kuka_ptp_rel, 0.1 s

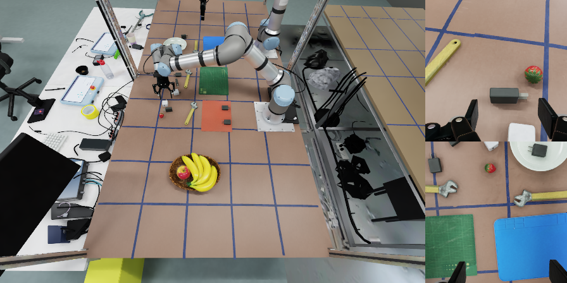R joints 94 -89 89 -92 -92 7, 502 -209 341, 4 -3 -100, -3 -100 3, 89. L joints -99 -142 -57 -90 131 -119, 730 304 87, -15 69 -71, 98 21 0, 68. Camera 438 1133 1019, -2 -48 -88, -100 -1 3

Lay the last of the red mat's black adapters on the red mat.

L: PTP_REL {A1 0.23, A2 0.05, A3 -0.91, A4 1.16, A5 0.03, A6 0.43}
L: GRIP(67.5)
